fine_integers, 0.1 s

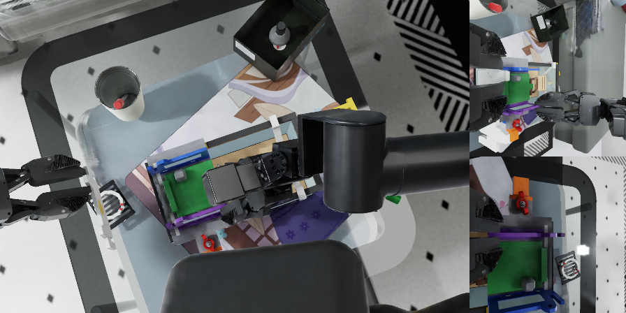R 260 -11 171, 0 50 -87, 100 0 0, 6. L 354 193 278, -2 -86 -50, -100 0 3, 19. Camera 130 16 1174, 20 -7 -98, -33 -94 0
26013,-1127,17135,-19261,-19298,-5116,606,35392,19307,27802,15906,-15692,8836,1870

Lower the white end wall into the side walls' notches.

26002,-1131,17133,-19269,-19297,-5106,0,35408,19321,27799,15908,-15690,8833,0
